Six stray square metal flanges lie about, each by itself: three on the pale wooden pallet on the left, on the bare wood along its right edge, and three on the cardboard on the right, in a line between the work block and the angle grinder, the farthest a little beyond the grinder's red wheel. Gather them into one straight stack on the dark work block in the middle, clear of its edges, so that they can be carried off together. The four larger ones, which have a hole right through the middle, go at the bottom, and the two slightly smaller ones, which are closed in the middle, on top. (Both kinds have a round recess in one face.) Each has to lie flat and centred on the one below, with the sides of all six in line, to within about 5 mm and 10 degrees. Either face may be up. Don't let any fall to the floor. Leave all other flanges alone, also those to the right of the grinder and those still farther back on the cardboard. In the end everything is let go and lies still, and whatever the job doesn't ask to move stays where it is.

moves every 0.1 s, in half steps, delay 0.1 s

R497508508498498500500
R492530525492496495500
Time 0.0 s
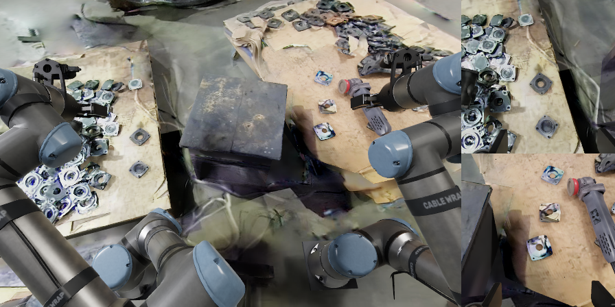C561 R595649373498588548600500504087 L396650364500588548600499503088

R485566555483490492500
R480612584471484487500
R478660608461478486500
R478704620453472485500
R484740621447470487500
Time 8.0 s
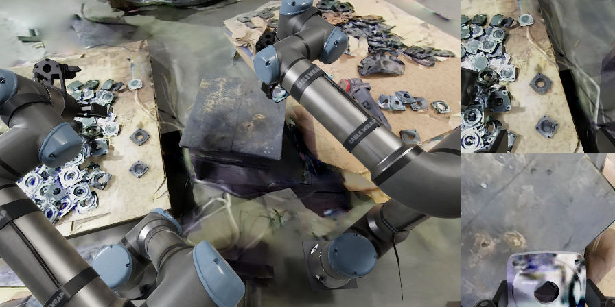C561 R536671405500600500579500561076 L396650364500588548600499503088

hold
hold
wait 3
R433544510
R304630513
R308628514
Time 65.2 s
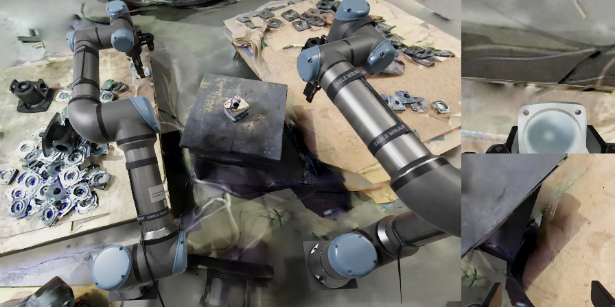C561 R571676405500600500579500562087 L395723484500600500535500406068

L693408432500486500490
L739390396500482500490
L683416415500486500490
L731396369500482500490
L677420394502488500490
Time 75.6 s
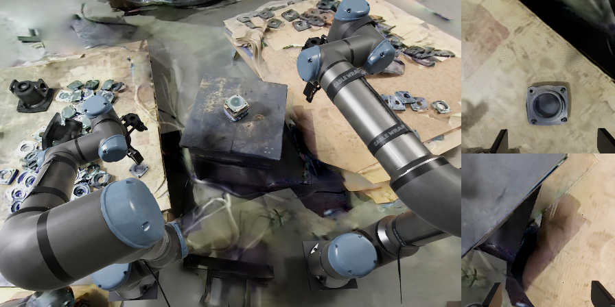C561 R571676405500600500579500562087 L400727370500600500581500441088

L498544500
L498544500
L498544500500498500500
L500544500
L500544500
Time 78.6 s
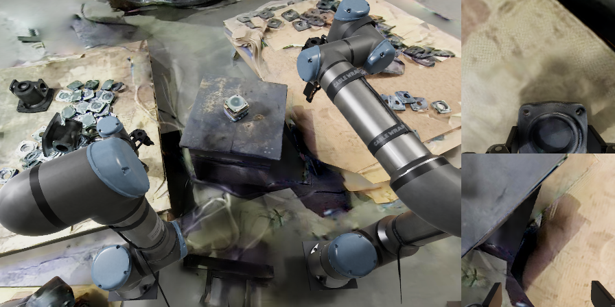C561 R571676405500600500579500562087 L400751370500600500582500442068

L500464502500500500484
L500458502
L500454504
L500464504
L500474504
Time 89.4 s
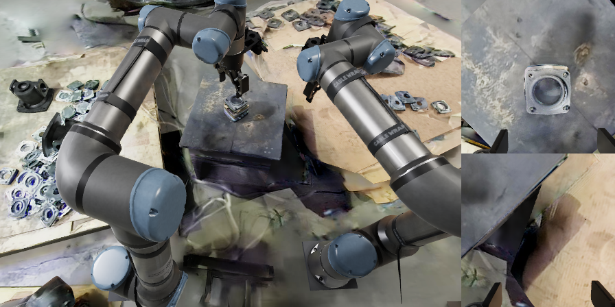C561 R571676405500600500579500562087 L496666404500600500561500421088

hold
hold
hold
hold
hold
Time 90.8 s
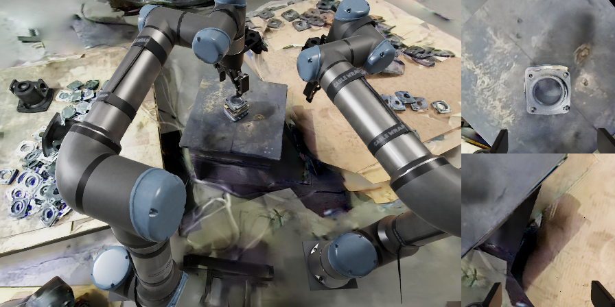C561 R571676405500600500579500562087 L496666404500600500561500421088

done
